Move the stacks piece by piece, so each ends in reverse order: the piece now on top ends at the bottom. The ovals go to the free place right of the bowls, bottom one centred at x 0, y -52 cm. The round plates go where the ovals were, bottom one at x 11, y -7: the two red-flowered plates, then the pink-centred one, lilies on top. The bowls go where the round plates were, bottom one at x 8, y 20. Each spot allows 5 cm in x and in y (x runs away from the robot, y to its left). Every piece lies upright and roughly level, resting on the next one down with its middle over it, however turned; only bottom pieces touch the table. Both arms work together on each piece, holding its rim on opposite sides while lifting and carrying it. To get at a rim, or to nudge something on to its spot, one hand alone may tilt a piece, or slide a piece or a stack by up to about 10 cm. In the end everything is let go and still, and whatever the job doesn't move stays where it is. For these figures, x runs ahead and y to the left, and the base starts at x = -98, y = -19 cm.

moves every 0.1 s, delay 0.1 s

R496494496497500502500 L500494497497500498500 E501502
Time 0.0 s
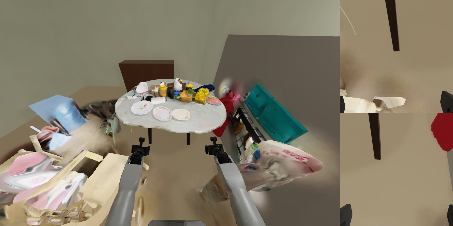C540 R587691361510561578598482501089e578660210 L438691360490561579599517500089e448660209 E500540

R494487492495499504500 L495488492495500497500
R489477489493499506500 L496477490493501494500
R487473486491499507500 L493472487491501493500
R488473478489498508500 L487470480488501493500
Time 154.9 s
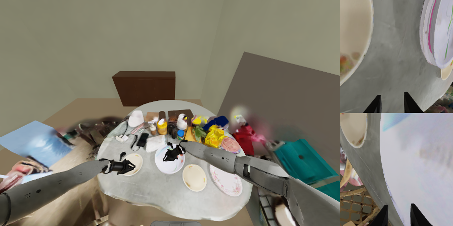C540 R489697339428567480564574518021e605620284 L434695323571567520565426517021e361588238 E500540

R538498501501497500500e526476507 L534501485499497500500
R538499499500497500500e526472509 L536500486499497500500
R540496503501496499500 L537500486499496500500
R539489512502497500500 L539500485499496499500
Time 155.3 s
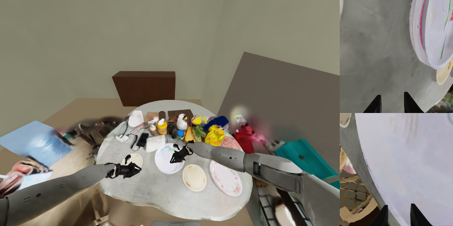C540 R504699336430567474563574521021e613614285 L447695319569568524565427521021e362589237 E500540

R538493507501497500500 L538500484499496499500e505513494
R538498501500497500500 L537501484499497500500e506515493
R539501498500497499500e519483498 L538503482499496500500
R538499499500497499500e518482499 L541503479499496499500
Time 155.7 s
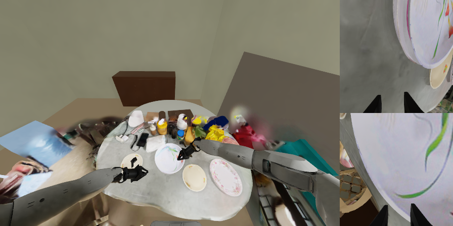C540 R518698337431566471562575525021e621608284 L460695315568568528564427525021e363594236 E500540

R538496503501497500500 L540501482499496499500
R536491507501497501500 L537500485499496499500
R538495504501497500500 L537500486499497499500e511522494
R539499501500497499500 L538500485499497500500e513525492
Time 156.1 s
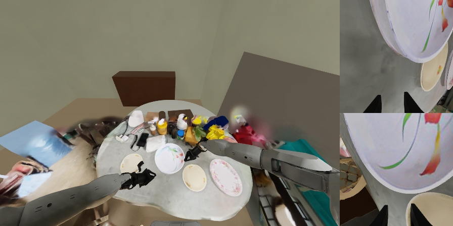C540 R531696337433566468560575529021e627603283 L474696309566568531562427528021e367600236 E500540

R539498502500497500500 L540502482498496500500
R539498501500497499500 L543502479498496499500
R537497503501497499500e512494491 L540502481499497499500
R537495504501497500500e512496490 L538500486500496499500e518527491
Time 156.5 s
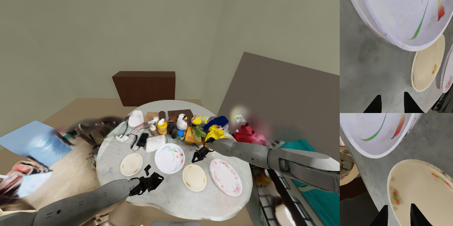C540 R546697336436567463559574533021e632600282 L489696305564568535560427532021e372609234 E500540

R537496502500497501500 L537500486500496500500e520529488
R539501497500497500500 L540501482499496500500
R538500501501497499500 L542500481498497499500
R537496504501497500500e508498492 L540500483499497499500
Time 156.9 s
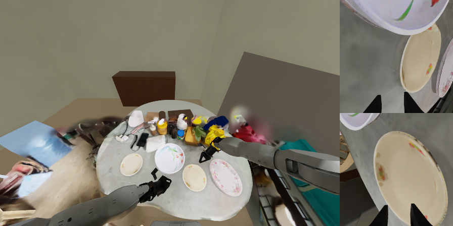C540 R561698334437566459557575535021e635598279 L503696300562569538559428536021e379620231 E500540

R536495505501497500500e507501491 L537500487500496499500e526528488
R532504502500498501500 L534506488499496499500e527528485
R530517494499498500500 L532513483498497499500
R511524493 L524522491
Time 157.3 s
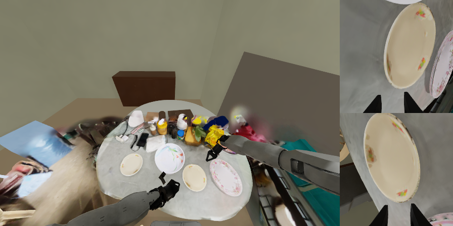C540 R575699336439567458555574538021e637598277 L516698295561569541556427539021e388629229 E500540

R493522494e489522494 L515524503
R484517494e489522493 L507518507
R483515488 L508512508e514510497
R488514487 L510509507e515510497
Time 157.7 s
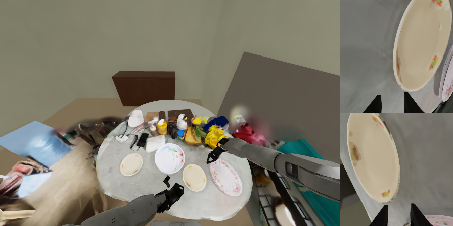C540 R572706334439566458554575538021e634604276 L520706296560569540557428539021e395635229 E500540

R490510491 L511509506
R492506495 L510509500
R492503498 L506507500
R493501499 L504505502
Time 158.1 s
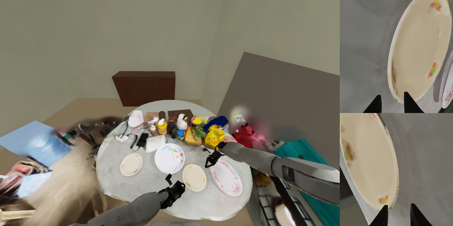C540 R571711330440567457555574538021e633607275 L523709299560569541557428540021e399637229 E500540

R492502499 L504505502
R492502498 L505506502
R492504496 L506505502
R494502497 L505503503
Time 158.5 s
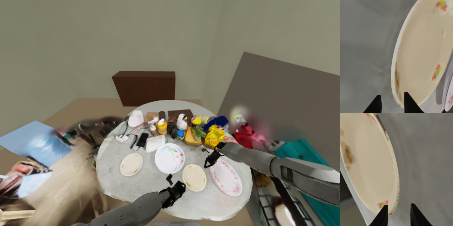C540 R569712330440567457555574538021e632607275 L525711300560569541557428540021e401639229 E500540

R495500500 L503501502
R496498502
R497497502
R497497502
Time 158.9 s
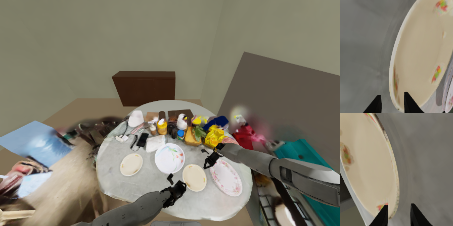C540 R568713329440567457555574538021e632608274 L525711300560569541557428540021e402639230 E500540

R497497502
R498498501
R499498500
hold
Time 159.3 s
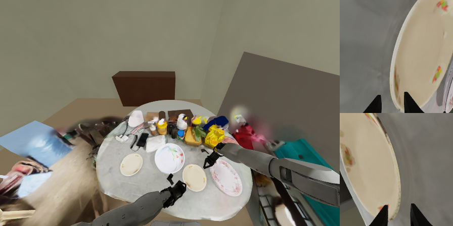C540 R568712330439567457555575538021e632608274 L525712300560569541557428540021e402639230 E500540

hold
R499500499 L501500501
R497501498 L503501501
R495502496 L505503503
R494504495 L506503504
R494505495 L506503505
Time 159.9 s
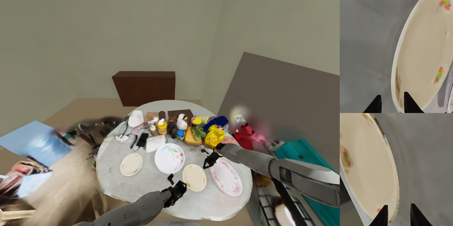C540 R567714329439567458556574538021e631609274 L527713301560569540557428540021e403640230 E500540

R493505495 L505503505
R493505495 L505504504
R493505496 L505505504
R493503495 L507502505
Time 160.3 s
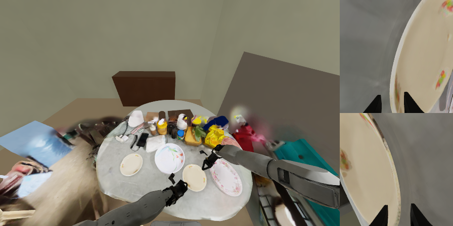C540 R564716327439567457555574538021e630610274 L529716302560569541557428540021e406641231 E500540

R492500494 L507499506
R496498496500499500479 L505497504500500500479
R499498498500499500479 L502498502500500500479
R500498500500500500492 L500499501500500500492
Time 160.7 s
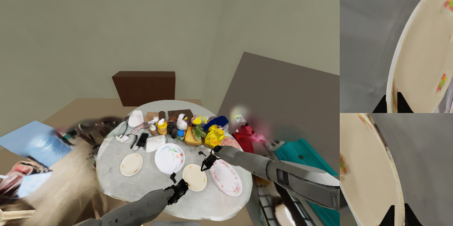C540 R562717326440568458555574539005e630611273 L530716303560569540557428540005e408642232 E500540

R500498499 L500498501
R500498499 L500497501
R499497499 L500497501
R499493499 L500493501
R500488499 L500489501
R499484500 L500484501
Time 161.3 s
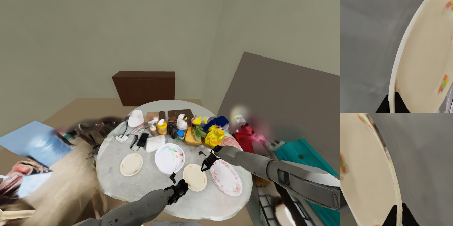C540 R563716326440568458555574539004e631610273 L530715303560569540557428540005e407642232 E500540

R500483499 L500481502
R499488501 L500487502e498498496
R500493501 L500494501e501500495
R499498500 L500497501
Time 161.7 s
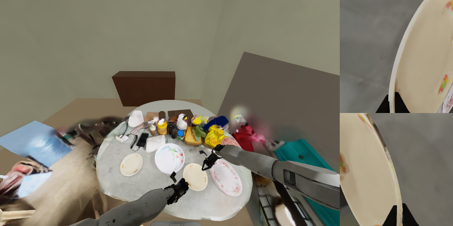C540 R563711326439568458555574539004e634609272 L530711304560569540557428539005e406641232 E500540

L501498498
L501498499
L501498499
L501498499
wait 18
R500490500499500501496 L500490500501500498496
R500481500498500502496 L500482500502500497496
R495472500497501504496 L494472501504500495496
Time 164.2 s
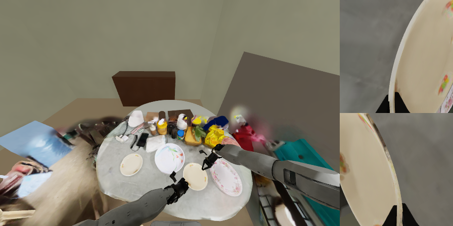C540 R563710325439567457555575538004e634608272 L530709303560569540556427539005e405641231 E500540

R489465503498502505496 L488466504505501493496
R479471504498503504496 L476473507504503495496
R471479505499503503496 L467483508502504497497
R466490504500504502497 L462492508501504499497e474481492
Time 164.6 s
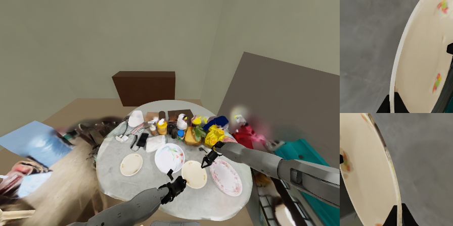C540 R556700327435563457553578533004e636605272 L523699306566562542552422534004e397636229 E500540

R464494504500503501497 L461496509500503500497e477482491
R465496504501503500497 L463499506500503500497
R465497503501503500497 L463500506500503500497
R465497505501504501497 L461499509500504500497
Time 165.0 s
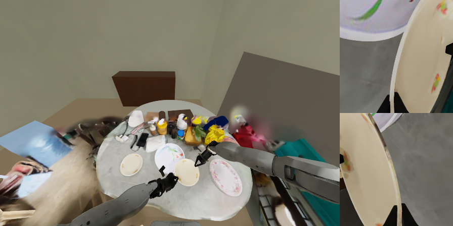C540 R543699328433563461555578531004e632606276 L509698309568562539553421531003e388629227 E500540

R465497505500504501497 L461499510500504500497
R465497505500504500497e486503510 L461499509500504500497e484483493
R465497504500503500497 L461498509499504501497e486485492
R465497504501503500497 L463499507499504500497
